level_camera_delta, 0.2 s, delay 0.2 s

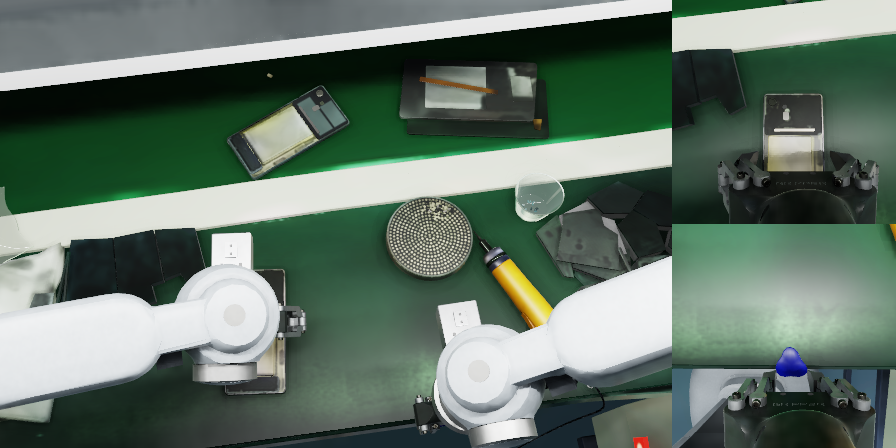R 134 995 122, 0 100 0, 99 0 14, 37. L -103 984 243, -1 97 23, 100 0 3, 87. Camera 1002, 0 93 36, 100 0 0

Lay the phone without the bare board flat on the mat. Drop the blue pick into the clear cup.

R500486504500500500495 L502467532505520500501
